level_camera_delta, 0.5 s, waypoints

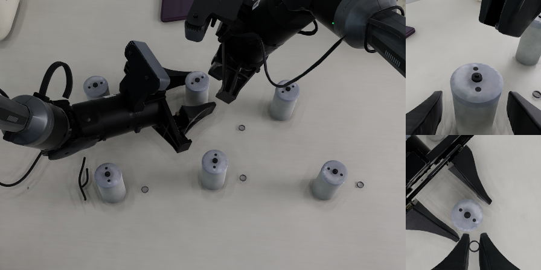R 42 596 419, -40 90 15, 32 -2 95, 11. L 9 666 418, 80 35 48, 52 -1 -86, 60. Camera 701, 3 89 46, 100 -3 0

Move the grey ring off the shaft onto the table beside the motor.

R517566504493500486498 L472433465497506507502
